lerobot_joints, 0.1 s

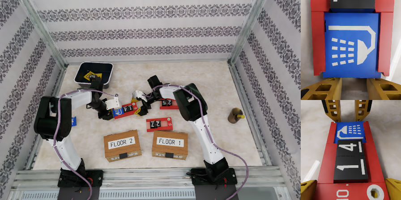R joints 29 142 98 -20 -62 -60, 376 71 16, -24 87 -43, 96 27 0, 70. L joints -10 106 63 -38 18 63, 336 201 13, 10 -32 -94, -96 -29 0, 25. Camera -167 -41 893, 56 2 -83, -1 -100 -3
{"right_j1.pos": 29.1, "right_j2.pos": 141.5, "right_j3.pos": 97.6, "right_j4.pos": -20.2, "right_j5.pos": -61.7, "right_j6.pos": -60.4, "right_grip.pos": 75, "left_j1.pos": -9.7, "left_j2.pos": 106.2, "left_j3.pos": 62.8, "left_j4.pos": -37.8, "left_j5.pos": 18.2, "left_j6.pos": 63.3, "left_grip.pos": 27}

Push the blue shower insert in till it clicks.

{"right_j1.pos": 29.7, "right_j2.pos": 141.3, "right_j3.pos": 97.1, "right_j4.pos": -19.4, "right_j5.pos": -61.3, "right_j6.pos": -59.6, "right_grip.pos": 63, "left_j1.pos": -6.8, "left_j2.pos": 104.6, "left_j3.pos": 62.4, "left_j4.pos": -39.0, "left_j5.pos": 20.6, "left_j6.pos": 65.9, "left_grip.pos": 26}
